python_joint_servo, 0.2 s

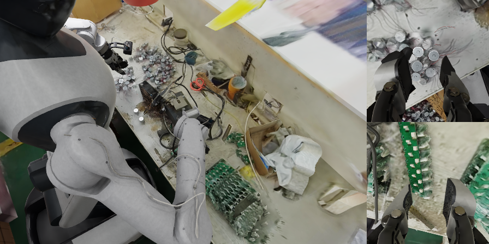R joints -41 -37 17 -112 -36 29 68, 349 -187 82, 23 7 -97, 52 -85 6, 41. L joints 144 -42 -119 -131 42 -11 -48, 228 360 138, 39 -18 -90, -42 -91 0, 31. Camera 97 -507 985, 25 45 -86, 87 -49 -1
right.servo_j([-0.711, -0.642, 0.292, -1.963, -0.623, 0.503, 1.179])
right.gripper.move(0.041)
left.servo_j([2.509, -0.725, -2.078, -2.286, 0.741, -0.191, -0.842])
left.gripper.move(0.031)

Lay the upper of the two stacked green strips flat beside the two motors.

right.servo_j([-0.700, -0.693, 0.276, -1.924, -0.644, 0.487, 1.174])
right.gripper.move(0.040)
